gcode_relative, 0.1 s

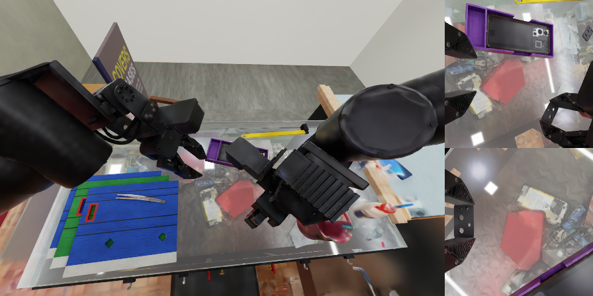R 220 -103 214, -1 0 -100, 65 -76 -1, 45. L 343 48 252, -9 -51 -85, -96 26 -6, 45. Camera 164 26 656, 50 -10 -86, -8 -99 7

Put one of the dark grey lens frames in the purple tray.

T1 G91 G1 X7.0 Y2.9 Z0.7 A-0.1 B-0.3 C0.5 S34.4
T2 G91 G1 X-1.5 Y7.5 Z-0.2 A0.1 B0.0 C0.3 S44.5
